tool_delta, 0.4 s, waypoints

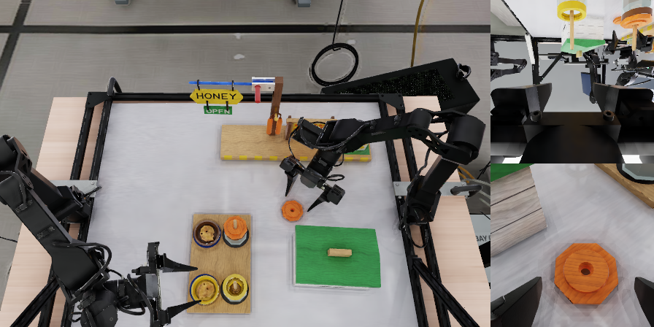R 153 955 340, -43 71 -56, -80 0 61, 67. L -98 792 99, 95 27 16, -16 -1 99, 59. Camera 1000, 1 90 43, 100 -1 0

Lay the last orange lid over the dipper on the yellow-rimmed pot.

R499500530500500500501 L500500500500500500501
